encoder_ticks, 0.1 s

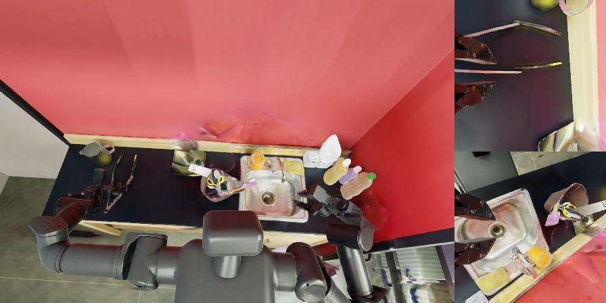R joints 35 -41 -42 -150 1 48 80, 299 -311 278, 37 44 -82, 88 -46 15, 29. L joints 5 91 -39 -81 82 5 -20, 370 580 67, 52 -17 -83, -20 -98 8, 31. Camera -5 8 1313, 45 1 -89, 6 -100 2
2449,1578,1568,338,2065,2590,2956,29,2106,3080,1607,1132,2986,2103,1817,31

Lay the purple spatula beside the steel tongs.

2449,1578,1568,338,2065,2590,2956,30,2135,3220,1522,996,3126,1985,1889,32
